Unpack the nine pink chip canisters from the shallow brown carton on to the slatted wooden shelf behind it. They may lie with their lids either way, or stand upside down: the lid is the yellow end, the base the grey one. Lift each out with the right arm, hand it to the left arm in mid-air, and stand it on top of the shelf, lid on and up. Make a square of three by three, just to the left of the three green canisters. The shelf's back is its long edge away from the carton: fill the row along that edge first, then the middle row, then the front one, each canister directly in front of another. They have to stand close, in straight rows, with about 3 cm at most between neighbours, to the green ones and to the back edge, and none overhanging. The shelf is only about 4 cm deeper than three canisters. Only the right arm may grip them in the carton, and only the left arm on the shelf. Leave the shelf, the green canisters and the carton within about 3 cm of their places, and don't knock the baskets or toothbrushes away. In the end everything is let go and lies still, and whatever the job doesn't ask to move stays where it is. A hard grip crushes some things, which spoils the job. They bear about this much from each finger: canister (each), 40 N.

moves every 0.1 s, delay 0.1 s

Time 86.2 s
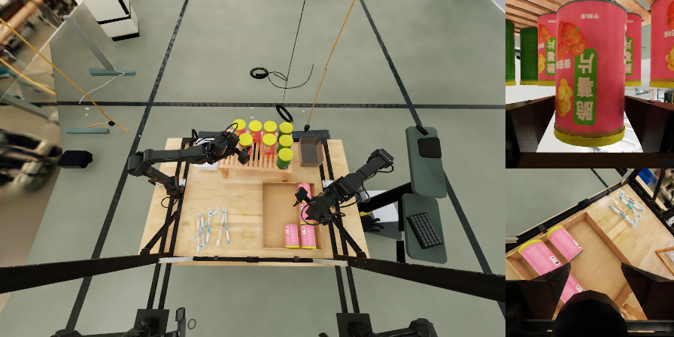C566 R554707284448582477429473565079 L492681369571536560435501576069

R493519478516481486500
R493521477516479485500
R494524477515478484500
R495526478514479485500
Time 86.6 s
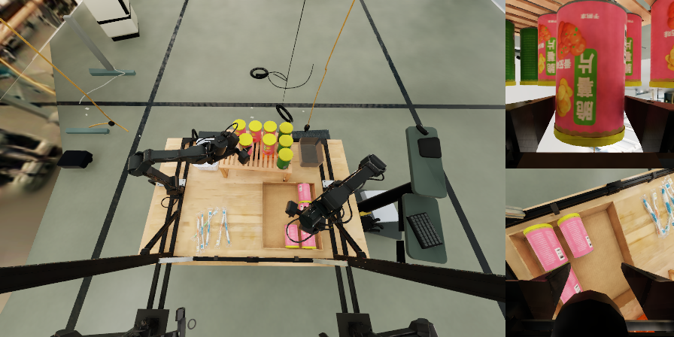C566 R551715275471595485410478537079 L492681369571536560435501576069

R497526480512481485500
R498524483510483487500
R499522486508485489500
R499518490506489491500
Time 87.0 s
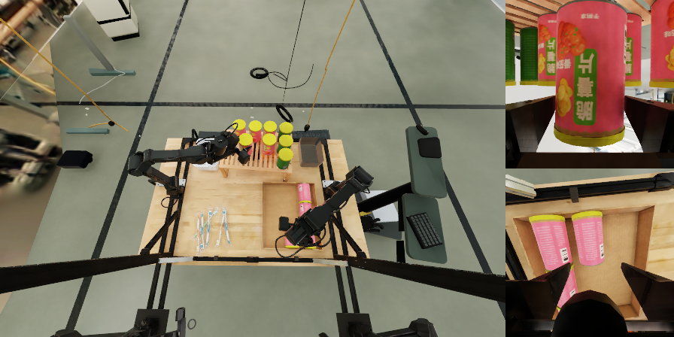C566 R550725268493600496401493510079 L492681369571536560435501576069

R500511494503493494500
R500504497501497498500
hold
hold
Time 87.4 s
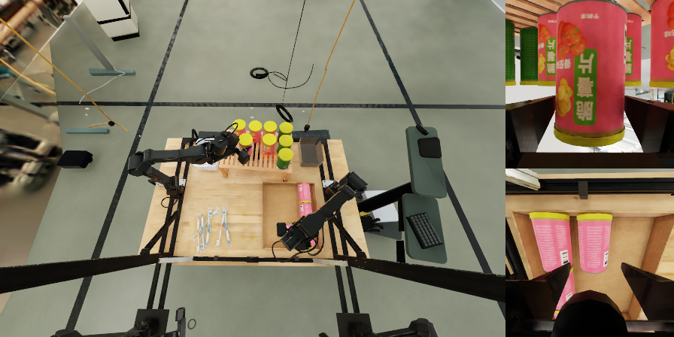C566 R550729266500600499400500501079 L492681369571536560435501576069

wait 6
R500502500 L501501501
R500504500 L502502502
R500509500 L505505505
R501512500 L508507507
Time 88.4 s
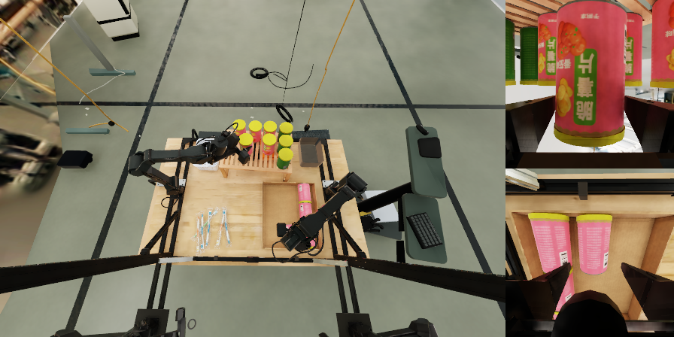C566 R550730266500600499400500501079 L493681369572536560435501576069

R500514500 L509507507
R500514500 L509507507
R500514500 L509507508
R500514500 L509508508
